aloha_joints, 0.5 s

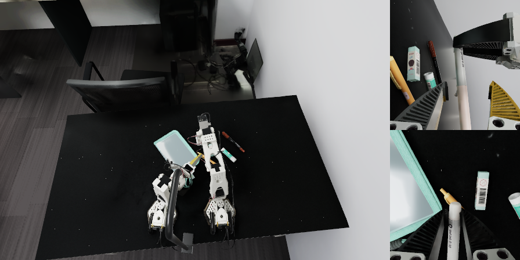R joints -11 23 -32 90 -88, 254 -72 100, 18 3 -98, 17 -99 0, 10. L joints 31 5 80 -80 -10, 185 -35 102, 77 -63 -7, -9 -21 97, 37. Camera -181 -29 976, 50 0 -87, -3 -100 -2
[0.544, 0.090, 1.392, -1.389, -0.173, 0.32, -0.196, 0.397, -0.564, 1.567, -1.540, 0.09]

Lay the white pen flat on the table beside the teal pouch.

[0.567, 0.081, 1.399, -1.390, -0.173, 0.32, -0.182, 0.364, -0.568, 1.578, -1.556, 0.00]
